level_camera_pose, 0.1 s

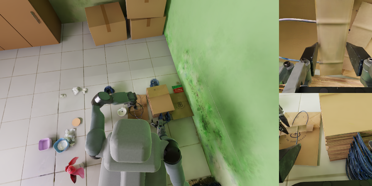R 198 1321 300, -9 59 80, 99 0 11, 101. L -9 1486 458, 20 98 -6, -26 11 96, 44. Camera 1550, 2 92 40, 100 -2 0
R550830325491559580599500511101 L498871365520598494474511596044

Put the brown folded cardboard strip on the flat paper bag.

L499876364518598492483511598037
